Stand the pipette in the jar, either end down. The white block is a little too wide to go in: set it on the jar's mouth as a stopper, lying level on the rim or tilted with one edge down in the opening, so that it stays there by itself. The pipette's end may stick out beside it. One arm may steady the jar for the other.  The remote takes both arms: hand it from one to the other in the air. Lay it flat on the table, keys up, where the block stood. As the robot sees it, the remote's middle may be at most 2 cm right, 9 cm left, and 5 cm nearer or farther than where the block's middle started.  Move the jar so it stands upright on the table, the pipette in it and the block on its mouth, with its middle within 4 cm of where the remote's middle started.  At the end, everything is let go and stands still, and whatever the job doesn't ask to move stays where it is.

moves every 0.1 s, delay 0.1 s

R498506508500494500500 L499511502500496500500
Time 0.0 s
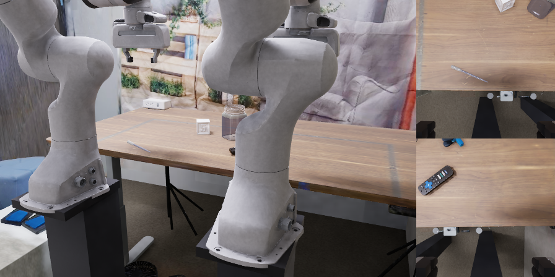C517 R562531495499600499590501457079e516443392 L447527548501600502591500458080e400444441

R496513516500488500500 L499522503500492500500
R492527532500472500500 L497546507500480500500
R488540547499459500500 L495567509500470500500
R486549556498446500500 L494583510499459501500
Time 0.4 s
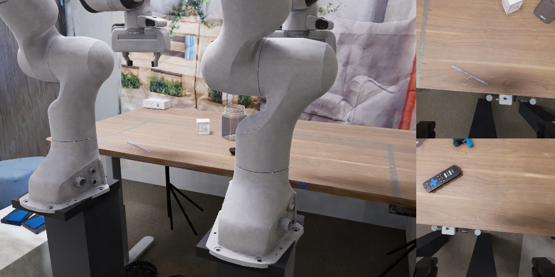C517 R561533499500600501596501472079e518442395 L447532549502600504595500468080e402443444

R487554561497439500500 L495592510498452501500
R490555562497434500500 L495592511499449501500
R493554562497432499500 L496591512500448500500
R494553561498431499500 L498581511506455502500
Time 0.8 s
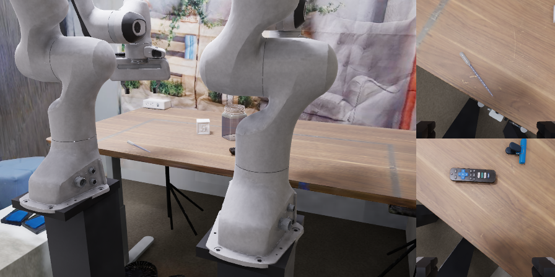C517 R555546514500600501594500533079e527437414 L445556552499600505599500515080e412438459

R493552561498431499500 L498573510512462505500
R492554561499431499500 L500563507516469508500
R491556562499431499500 L502558506518473509500e498516591
R491562561499434500500 L503558506521475510500e494522592
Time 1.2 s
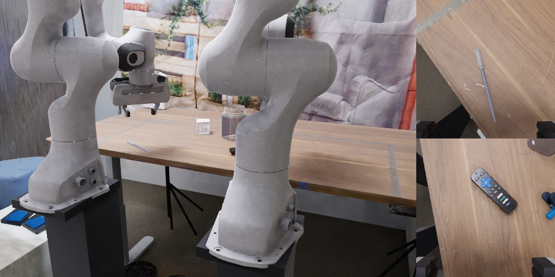C517 R552559530501600500550500587079e532439437 L442574555489599513588503547080e420437481

R490567560499437501500 L503563507523477511500e496528596
R491567549499452501500 L503562507522481510500e498530592
R494566538500467502500 L501562508521484510500e500532588
R498553525500481502500 L499553510518488508500e501529575
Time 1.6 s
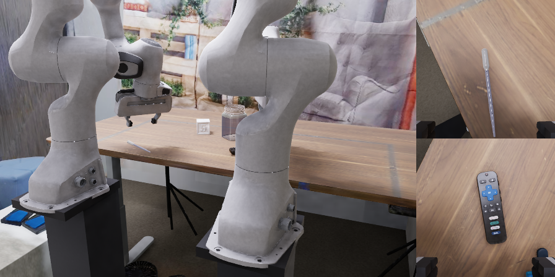C517 R548576544501600499492501600079e534446458 L443582554479596520581505559080e420440493

R501541515500490501500 L501542512515491505500e501525561
R502524510501495501500 L503531512511494502500e501520546
R501513508 L505520510506496500500
R501506506 L504511507503498500500
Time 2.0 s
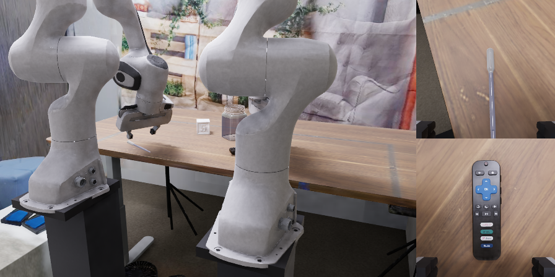C517 R548587548500600499481502598079e536453469 L442592555472591530576502566080e420444506

R501504505 L503506505
R500504504 L502504503
R500504504 L501504502
R500505503 L501504501
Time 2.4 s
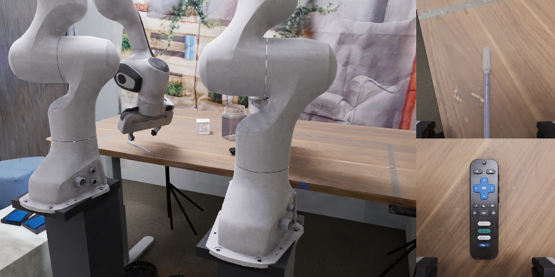C517 R548587548500600499480501598079e536453469 L443593556472591531575500567080e420446509

R500504502 L501503500
R500503501 L501502500
hold
hold
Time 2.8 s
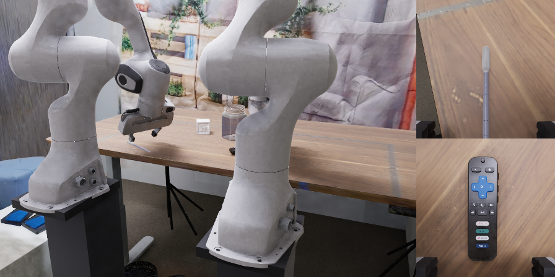C517 R548588549500600500480500598079e537454470 L443594556472591531575500567080e420446510

hold
hold
R500508499500501500490 L499508500500500500460
R499517497500501500490 L499516501500500500460
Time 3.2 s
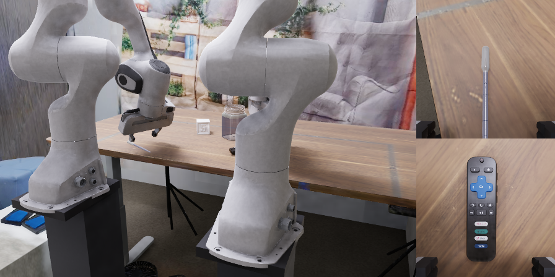C517 R548589549500600500480500598074e537454471 L443594557472591532575500566073e420447511

R499530496 L498525501500500500470
R498539495 L499531501499500500491
R498539496 L499528501498500500508
R499536498 L499522501498499499508
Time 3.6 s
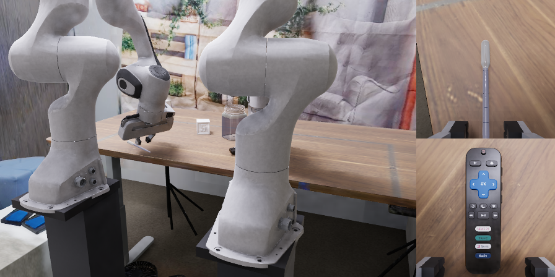C517 R548596548500600500480500598067e537457474 L443600557472590533575500566028e420450516

R500526500 L499515501498499499508
R500518502 L499510502499499500508
R500509503 L498505501500500500508
R500503503 L498503501500500500508
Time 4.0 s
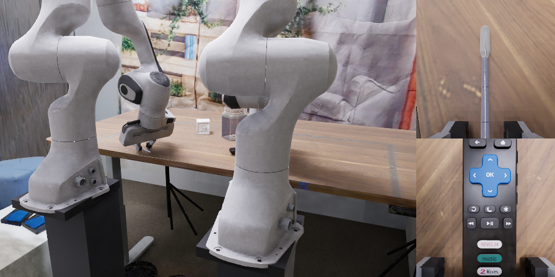C517 R548604547499600500480500598067e538462479 L443604557472591532575500566028e420453521

R500500502 L498501500500500500508
L497501500499500500508
L497501500499500500508
L497501500499500500508
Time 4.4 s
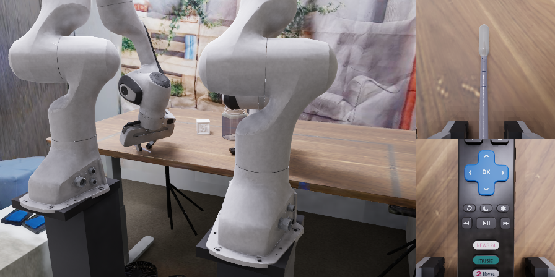C517 R548605548499600500480500598067e538463480 L443605557472591532575500566028e420454522

L497501500499500500508
L497501500499500500508
R500500500500500499460 L497501500499500500472
R500500500500500499460 L497501500499500500472
R501500500500500500460 L498501500499500500480
